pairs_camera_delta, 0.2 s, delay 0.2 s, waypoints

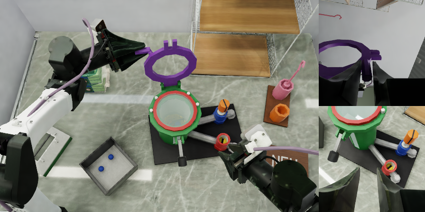R 173 113 681, -53 -54 65, 82 -53 22, 29. L -49 -148 684, 90 -42 10, -17 -56 -81, 18. Camera 869, -3 -43 -90

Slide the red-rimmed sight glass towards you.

R: position x=+0 y=+0 z=+0 rotation rx=-0.5 ry=+0.3 rz=+0.1 grip=+1 | L: position x=+0 y=+6 z=-1 rotation rx=-1.2 ry=-0.4 rz=+0.5 grip=+20
